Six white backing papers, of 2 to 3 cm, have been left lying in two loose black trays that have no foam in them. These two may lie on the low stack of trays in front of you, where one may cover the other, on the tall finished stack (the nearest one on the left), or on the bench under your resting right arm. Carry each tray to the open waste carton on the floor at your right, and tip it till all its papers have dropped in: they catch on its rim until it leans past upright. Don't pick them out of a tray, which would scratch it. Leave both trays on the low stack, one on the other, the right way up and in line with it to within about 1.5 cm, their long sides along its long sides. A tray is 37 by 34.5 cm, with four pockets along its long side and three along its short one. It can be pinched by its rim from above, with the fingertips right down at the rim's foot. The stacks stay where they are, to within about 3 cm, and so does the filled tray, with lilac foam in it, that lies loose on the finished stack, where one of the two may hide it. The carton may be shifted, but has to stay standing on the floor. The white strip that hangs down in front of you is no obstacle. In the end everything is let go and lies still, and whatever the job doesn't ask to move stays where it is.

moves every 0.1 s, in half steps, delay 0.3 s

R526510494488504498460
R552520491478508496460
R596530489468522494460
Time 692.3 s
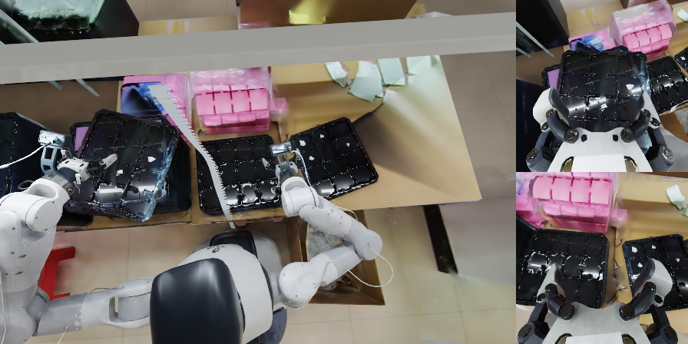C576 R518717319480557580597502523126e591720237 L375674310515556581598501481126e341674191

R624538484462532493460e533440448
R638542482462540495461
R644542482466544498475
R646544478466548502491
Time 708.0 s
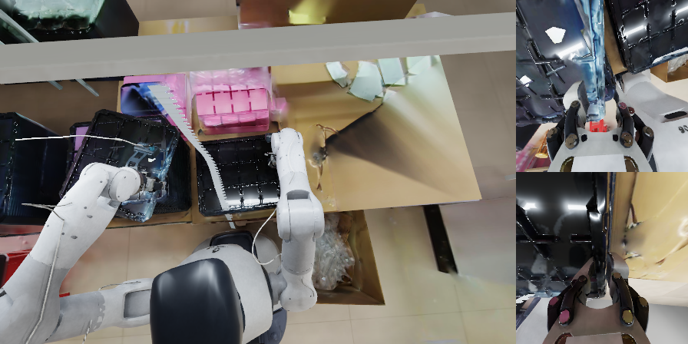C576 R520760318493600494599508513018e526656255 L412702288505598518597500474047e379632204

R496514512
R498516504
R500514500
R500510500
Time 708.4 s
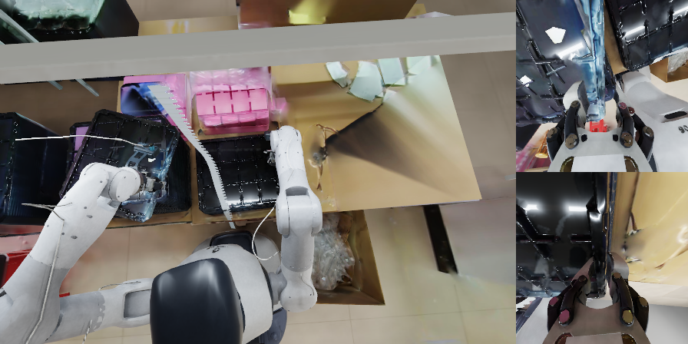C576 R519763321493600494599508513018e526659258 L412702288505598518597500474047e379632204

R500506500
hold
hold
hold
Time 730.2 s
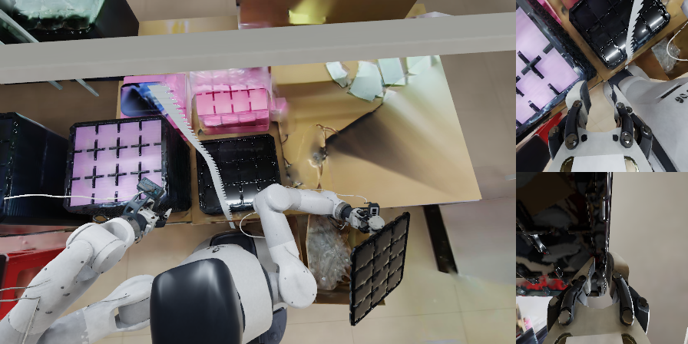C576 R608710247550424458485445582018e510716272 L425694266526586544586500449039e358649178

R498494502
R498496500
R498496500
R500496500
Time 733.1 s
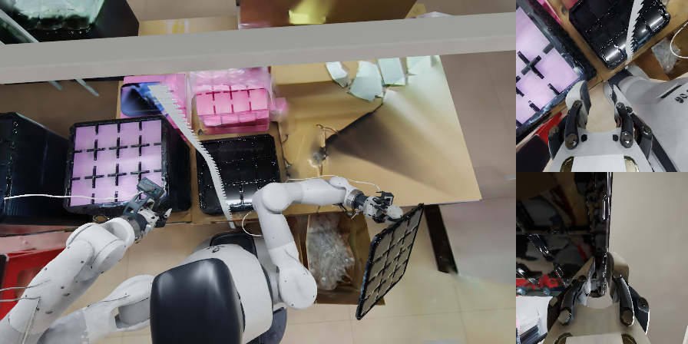C576 R620694257565444448504434575018e510699272 L425694266526586544586500449039e358649178

R507428556541488541490e517362442
R501446552543486543490
R491464554541484543490
R485470556541482541490
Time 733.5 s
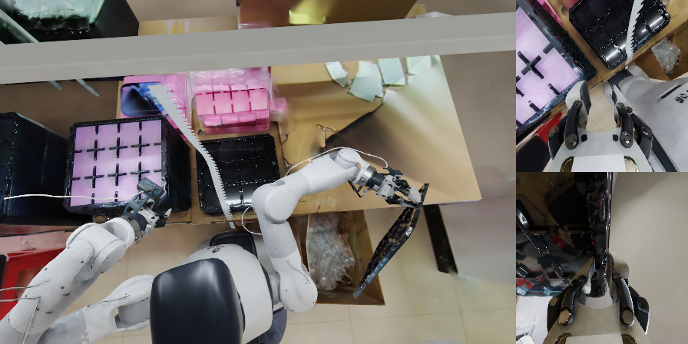C576 R625680268579481442524422558018e511675265 L425694266526586544586500449039e358649178

R477484558539482539490
R471492558540480537490
R459504559539480539490e517446448
R449510559539482539490e519448446
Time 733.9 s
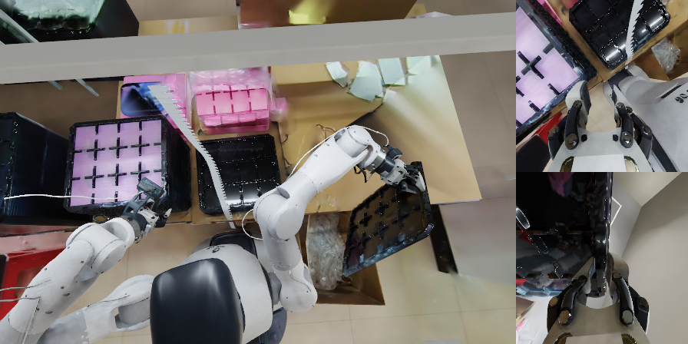C576 R622676279584521451543419539018e513659255 L425694266526586544586500449039e358649178

R435526559539482541490
R425536557539482541490
R409548555535486542490
R395560553533490544490
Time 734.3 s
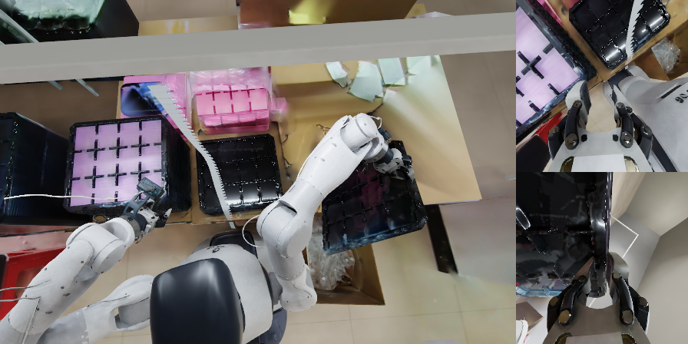C576 R612680290578555472562425524018e515650246 L425694266526586544586500449039e358649178

R387572548525494542490e513474460
R383576542519496540490e518476464
R379586540513494540490
R382588534510496536490
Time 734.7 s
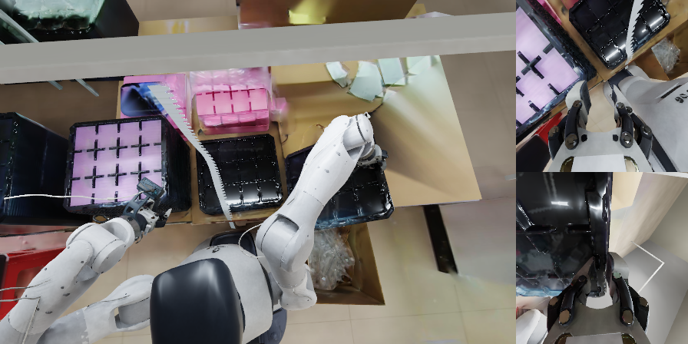C576 R593692301560580492580442513018e516645239 L425694266526586544586500449039e358649178

R386590530504498534490
R386590528500498532490e530498506
R386594526496496530490e538502515
R380598526496494532490
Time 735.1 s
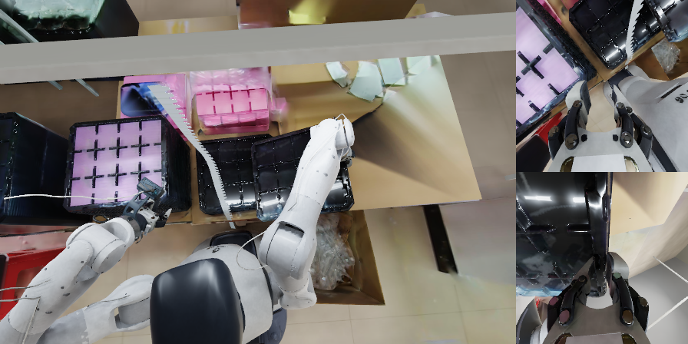C576 R569710308536593500593464510018e518644237 L425694266526586544586500449039e358649178

R382598526496496530490
R388600520494496528490
R388598520494498528490e527528544
R388598518494500528490e533532548
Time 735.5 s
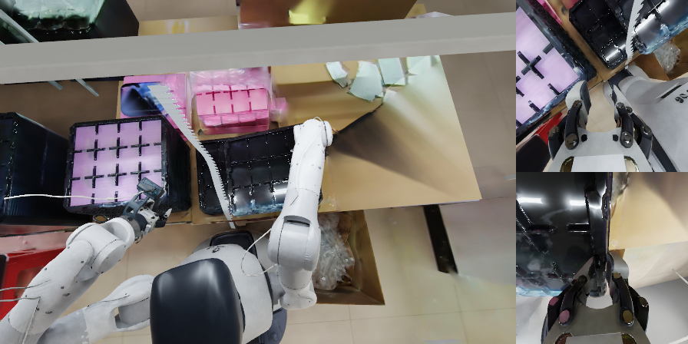C576 R550726313519598499598482512018e521645240 L425694266526586544586500449039e358649178

R402588517496500526490
R422580515498500520490
R454564509500500512490
R472552504500500506490
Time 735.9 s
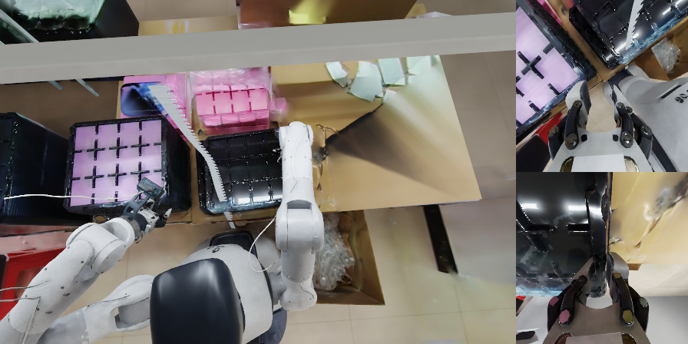C576 R526748317498600494599502513018e525651249 L425694266526586544586500449039e358649178

R486526502
R492510500e514504506
R496498502e514500500
R494496502
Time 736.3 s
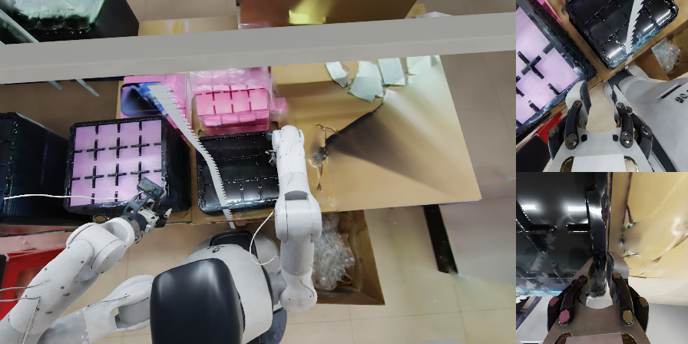C576 R520758318493600494599507512018e525655254 L425694266526586544586500449039e358649178

R494496502
R494496502
R494496502
R496496502
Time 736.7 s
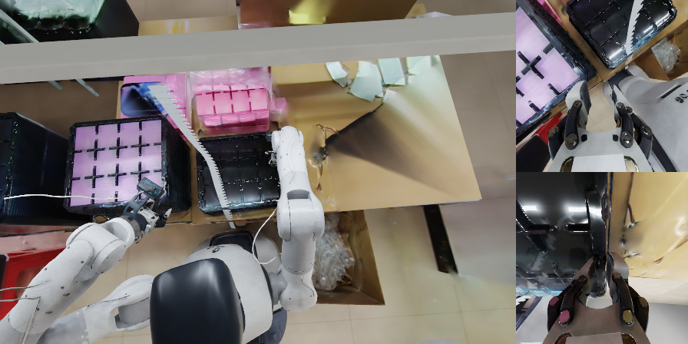C576 R520758318493600494599508512018e526656255 L425694266526586544586500449039e358649178

R496496502
R496498502
R496498502
R496498502
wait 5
R498508496
R496518492502498500490
R498524490
R500522492
R500516496
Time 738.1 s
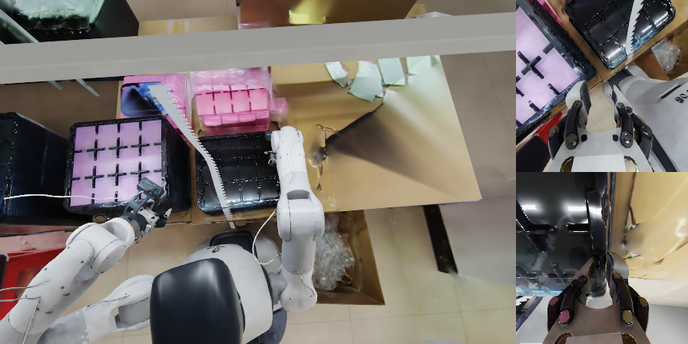C576 R519760318492600496599508512018e526656255 L425694266526586544586500449039e358649178

R500514494
R500508496
R502506496
R502504496
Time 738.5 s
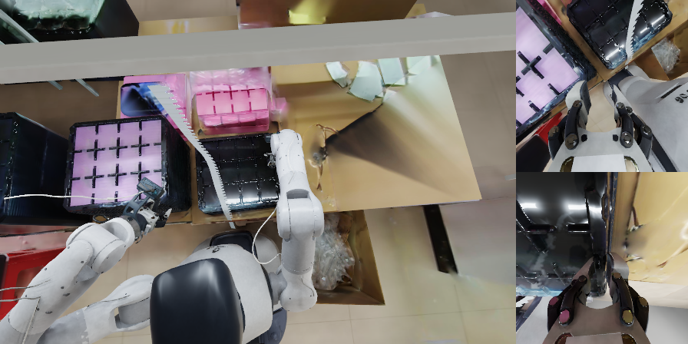C576 R519762318492600496599508513018e526656255 L425694266526586544586500449039e358649178

R500504496
R500504496
R502504496
R502502496
R500502496
R500504496
R502504498
R502502498
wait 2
R500502498498500500540
R502502498498500500540
R502502500500500500533
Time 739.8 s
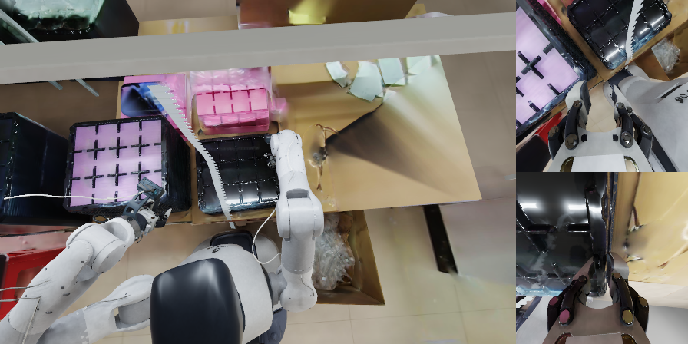C576 R519763318492600496599508513018e526656255 L425694266526586544586500449039e358649178

R502502498500500500513
R504474496
R508446496
R542412493
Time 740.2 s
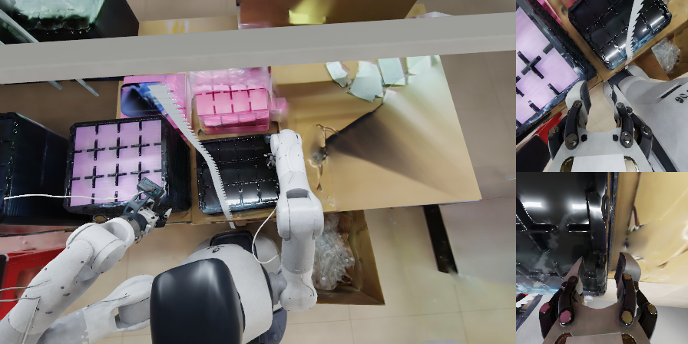C576 R519763318492600495599508513055e526656255 L425694266526586544586500449039e358649178

R574394485
R582414485e561466455
R568444485e556478467
R532476490
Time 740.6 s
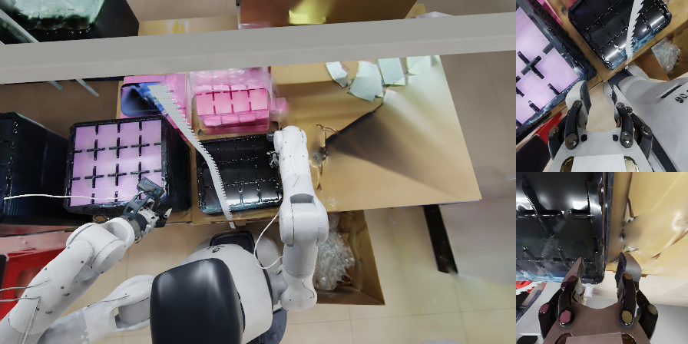C576 R526747316492600494599508514055e530651250 L425694266526586544586500449039e358649178

R510492496
hold
hold
hold
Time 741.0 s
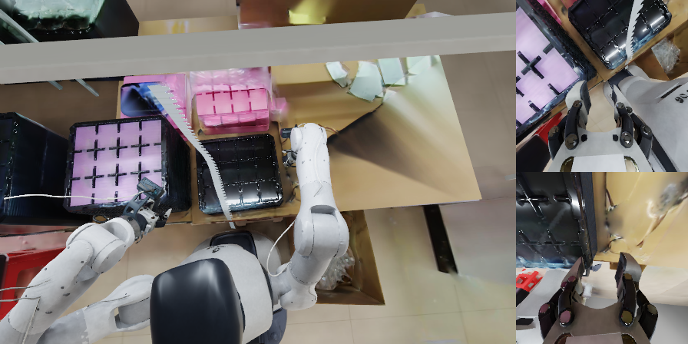C576 R534740314492600495599508513055e537648245 L425694266526586544586500449039e358649178

hold
hold
hold
hold
